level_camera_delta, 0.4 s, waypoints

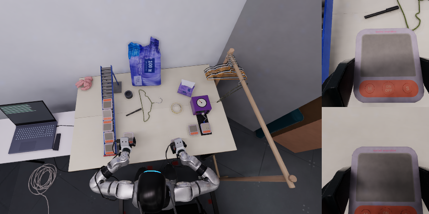R 91 1084 229, -21 67 71, 96 -1 29, 70. L -233 1022 244, -4 53 85, 100 -2 6, 70. Camera 1145, -1 91 42, 100 2 0

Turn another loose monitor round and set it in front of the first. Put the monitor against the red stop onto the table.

R625492519503520502487 L592546557493502503487
